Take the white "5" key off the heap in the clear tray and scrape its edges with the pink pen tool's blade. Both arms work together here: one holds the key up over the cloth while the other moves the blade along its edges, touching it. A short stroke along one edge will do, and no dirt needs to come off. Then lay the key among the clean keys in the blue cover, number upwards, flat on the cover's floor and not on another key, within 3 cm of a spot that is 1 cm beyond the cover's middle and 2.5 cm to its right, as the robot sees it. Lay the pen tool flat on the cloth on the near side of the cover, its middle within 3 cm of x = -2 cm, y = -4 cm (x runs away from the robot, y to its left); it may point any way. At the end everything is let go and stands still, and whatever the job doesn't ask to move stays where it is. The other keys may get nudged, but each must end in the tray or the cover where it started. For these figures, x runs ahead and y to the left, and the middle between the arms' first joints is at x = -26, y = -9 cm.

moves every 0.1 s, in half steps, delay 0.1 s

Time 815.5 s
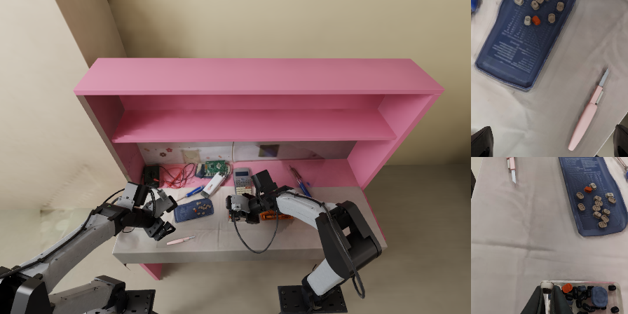C550 R502698342427568504492486599007 L442698335540586530565496424078

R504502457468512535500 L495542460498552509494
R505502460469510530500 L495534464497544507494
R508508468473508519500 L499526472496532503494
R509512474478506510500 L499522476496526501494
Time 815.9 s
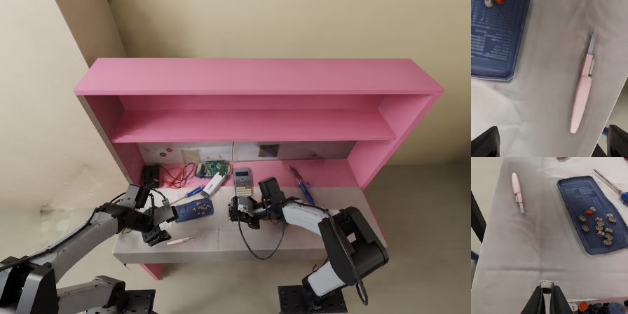C550 R501696338415553503499492600007 L441703331540589520545500411069

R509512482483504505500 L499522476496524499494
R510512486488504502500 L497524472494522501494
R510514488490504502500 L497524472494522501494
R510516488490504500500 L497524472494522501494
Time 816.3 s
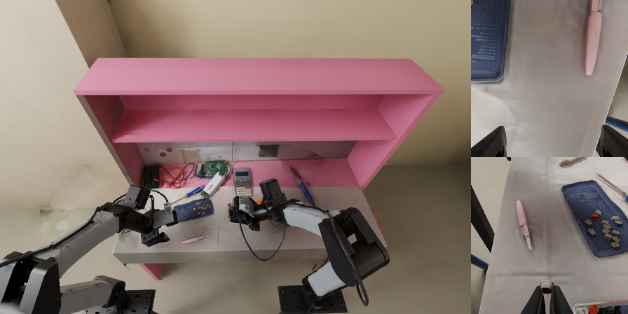C550 R501696337414551501500497600007 L440705330540590517535502407061

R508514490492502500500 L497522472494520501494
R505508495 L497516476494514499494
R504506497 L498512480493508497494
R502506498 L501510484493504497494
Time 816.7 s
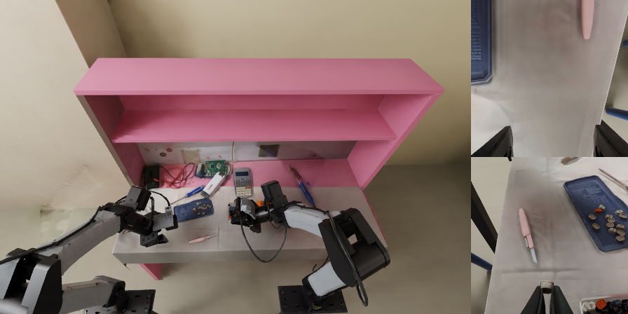C550 R502697336414550501501500600007 L440707329539591514527503404051

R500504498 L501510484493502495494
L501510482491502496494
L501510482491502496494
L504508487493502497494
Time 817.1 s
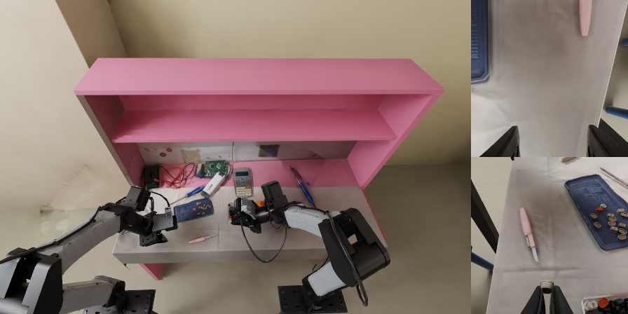C550 R502697335414550501501501600007 L440707328539591512527501404044

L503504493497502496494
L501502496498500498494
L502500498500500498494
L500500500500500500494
